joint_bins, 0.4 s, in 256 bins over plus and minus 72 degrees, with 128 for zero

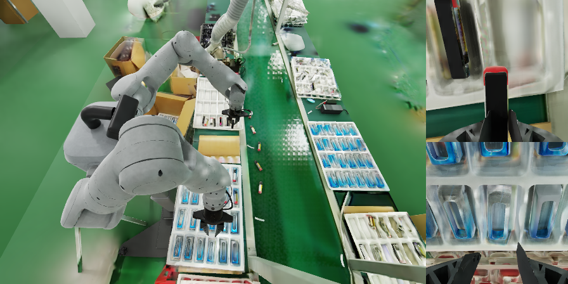R joints 49 -98 -77 -120 96 42 22, 295 -253 158, -6 -57 -82, 99 -11 1, 31. L joints -21 -38 58 -84 152 -7 52, 423 360 75, 0 0 -100, 99 -15 0, 15. Camera 307 -283 917, -1 52 -86, 100 0 -1

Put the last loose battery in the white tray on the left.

129 125 127 128 129 126 128 93 142 124 126 152 120 135 128 0
